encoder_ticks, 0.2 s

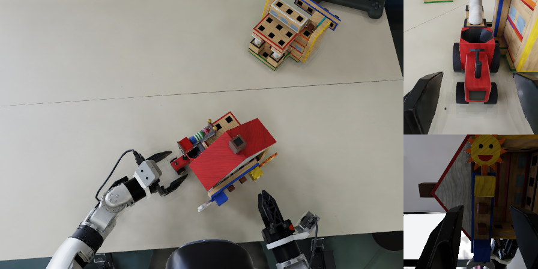R joints 37 -58 37 -52 113 -36 24, 187 -130 127, 96 28 -1, -1 0 -100, 44. L joints -23 54 -46 5 -46 -13 -26, 294 59 36, 50 -83 -25, -86 -52 0, 67. Camera 69 12 950, 31 -2 -95, -8 -100 0
2466,1384,2471,1456,3330,1639,2316,44,1791,2659,1519,2102,1530,1895,1756,67

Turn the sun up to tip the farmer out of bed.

2374,1433,2466,1471,3329,1645,2223,44,1791,2659,1519,2102,1530,1895,1756,68
